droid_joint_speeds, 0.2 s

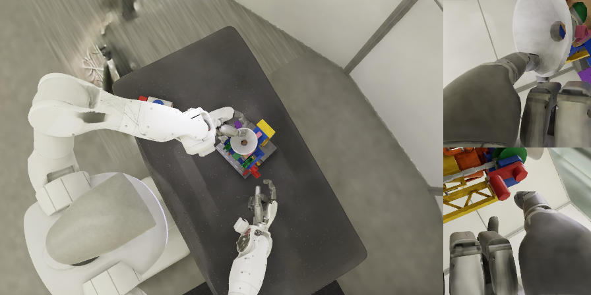R joints 88 -51 -32 86 19 12 25, 521 -118 222, 14 92 36, -70 -17 70, 38, tips -51 -74 197, -46 -118 196, -23 -77 97, -4 -81 91, 15 -88 82. L joints 151 -14 -58 96 58 -36 -27, 555 56 361, 47 -66 -59, 29 74 -61, 0, tips -37 93 190, -38 100 189, -21 75 100, -1 76 94, 18 83 84. Camera 385 -87 1322, 8 14 -99, 87 -50 0

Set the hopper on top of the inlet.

[0.00, 0.00, 0.00, 0.00, 0.00, 0.00, 0.00, 0.58, 0.000, 0.000, 0.000, 0.000, 0.000, 0.000, 0.000, 0.000, 0.000, 0.000, 0.000, 0.000, 0.000, 0.000, 0.000, -0.02, 0.03, 0.03, 0.00, 0.04, -0.04, 0.02, 1.00, 0.000, 0.000, 0.000, 0.000, 0.000, 0.000, 0.000, 0.000, 0.000, 0.000, 0.000, 0.000, 0.000, 0.000, 0.000]
